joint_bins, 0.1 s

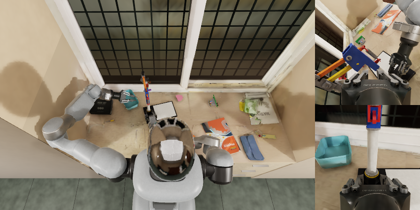R joints -36 80 -49 83 57 -9 56, 538 122 39, 84 22 -49, 25 -97 0, 40. L joints -12 -23 69 -77 -34 -42 49, 528 203 240, 15 -85 -50, -76 23 -61, 22. Camera -151 26 1309, 50 2 -86, 0 -100 -2

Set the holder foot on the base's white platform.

128 125 127 131 128 127 126 0 128 128 128 128 128 128 128 56
